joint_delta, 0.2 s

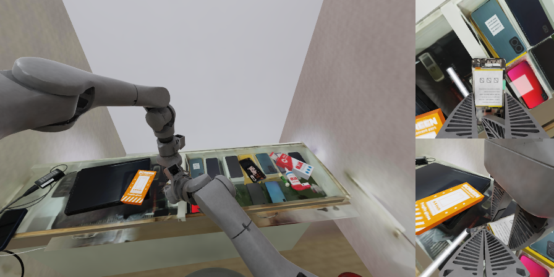R joints -45 6 -41 -106 -5 -67 4, 502 200 25, 55 48 -68, 67 -74 1, 0. L joints -45 23 125 -62 -125 64 12, 543 179 23, -1 0 -100, -44 -90 0, 62. Base. Camera 49 24 640, 79 0 -61, -1 -100 -1

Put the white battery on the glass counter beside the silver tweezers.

R498501503502501495500500 L491491518500493489491501 B500500500
